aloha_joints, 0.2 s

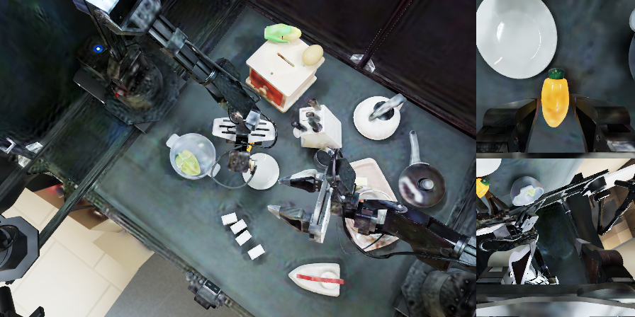R joints -2 -6 41 -52 -26 68, -60 -11 218, -31 90 -31, -90 -17 41, 61. L joints 8 8 36 -2 43 69, 44 147 25, -2 -6 -100, -49 87 -4, 33. Camera -189 9 875, 21 14 -97, 58 -82 0
[0.142, 0.136, 0.630, -0.038, 0.744, 1.206, 0.54, -0.033, -0.113, 0.715, -0.903, -0.448, 1.182, 1.00]

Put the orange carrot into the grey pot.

[0.141, 0.129, 0.631, -0.038, 0.749, 1.206, 0.00, -0.033, -0.113, 0.715, -0.903, -0.448, 1.182, 1.00]
